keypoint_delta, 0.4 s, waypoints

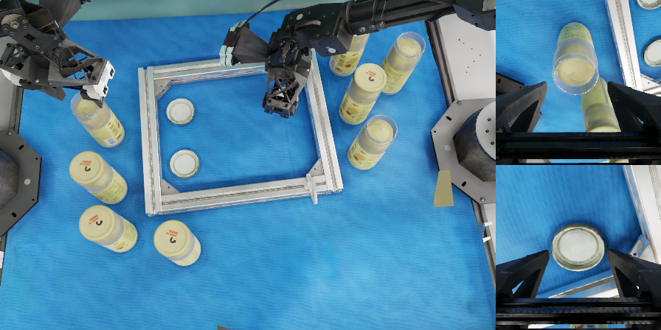R 65 763 404, 0 100 0, 30 0 95, 62. L -280 617 329, 2 100 -2, 98 -2 -20, 62. Camera 784, -1 95 32, 100 1 0

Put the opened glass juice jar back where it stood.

R502453497480499500481500509 L498525497503500496494500499
